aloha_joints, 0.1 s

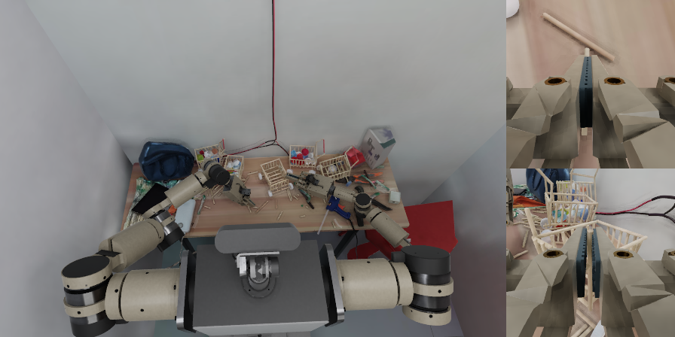R joints 124 -72 42 65 -65 27 -88, 504 -157 134, 52 82 -24, 85 -52 7, 4. L joints -134 -112 144 -48 -47 72 54, 428 10 37, -12 -49 -86, -97 24 0, 0. Camera -147 7 1267, 52 -1 -85, -4 -100 -2
[-2.332, -1.949, 2.505, -0.835, -0.827, 1.256, 0.939, 0.00, 2.170, -1.257, 0.736, 1.127, -1.143, 0.465, -1.529, 0.05]

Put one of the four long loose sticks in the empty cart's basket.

[-2.337, -1.957, 2.492, -0.820, -0.822, 1.262, 0.957, 0.00, 2.170, -1.257, 0.736, 1.127, -1.143, 0.465, -1.529, 0.02]
